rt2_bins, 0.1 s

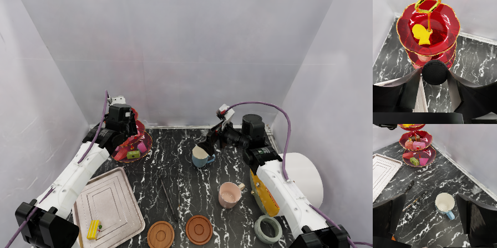R 424 -114 311, 60 77 -22, 79 -62 -1, 94. L 483 227 289, 84 26 -48, 29 -96 0, 47. Camera -52 -33 857, 70 0 -71, 0 -100 0

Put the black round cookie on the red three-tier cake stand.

0 128 128 128 128 128 128 1 137 129 129 128 129 129 252
